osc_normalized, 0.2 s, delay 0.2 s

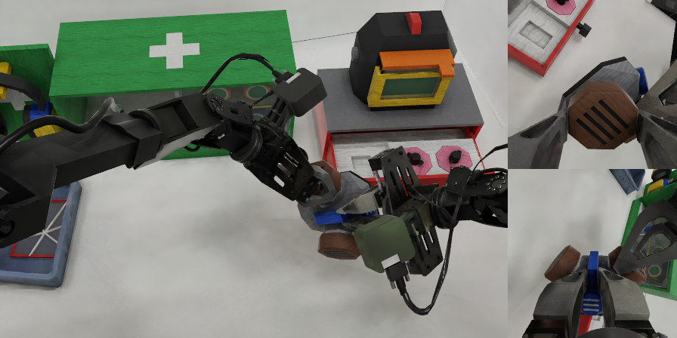R 235 -90 189, 37 58 -73, 72 32 61, 12. L 281 -51 199, 2 -67 -74, -84 -41 35, 56. Camera -104 59 826, 55 -4 -83, -7 -100 0

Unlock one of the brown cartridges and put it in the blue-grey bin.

[0.004, -0.001, 0.001, -0.005, -0.002, 0.001, 1.00, -0.002, -0.041, -0.028, -0.005, 0.022, 0.027, 0.58]
